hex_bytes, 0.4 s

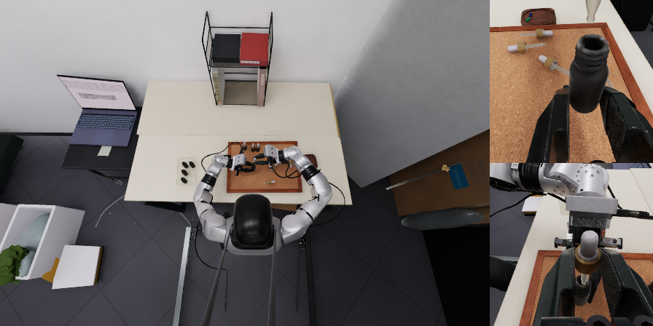R 38 839 332, -93 36 -3, -4 -1 100, 19. L 26 941 332, 92 38 -8, -8 -2 -100, 22. Camera 1045, -1 93 36, 100 1 0

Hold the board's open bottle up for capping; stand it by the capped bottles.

7F87FF7FD800800800FFF7FD7FE7FE800800800FFF
